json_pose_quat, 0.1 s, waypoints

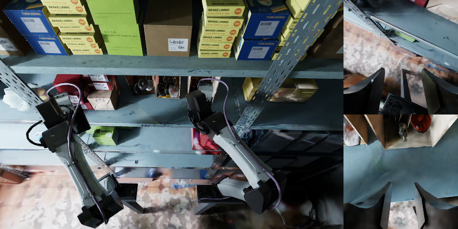R 313 -133 454, 85 -8 -52, -11 -99 -2, 35. L 201 369 472, 67 30 -68, 41 -91 1, 59. Camera -163 -20 1143, 54 1 -84, 2 -100 1
{"right": {"position": [0.313, -0.133, 0.454], "rotation": [0.019, 0.870, -0.051, 0.490], "gripper": 0.035}, "left": {"position": [0.201, 0.369, 0.472], "rotation": [0.081, -0.897, -0.193, -0.390], "gripper": 0.059}}

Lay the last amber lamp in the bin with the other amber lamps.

{"right": {"position": [0.307, -0.147, 0.461], "rotation": [0.036, 0.862, -0.064, 0.502]}, "left": {"rotation": [0.082, -0.896, -0.196, -0.391]}}
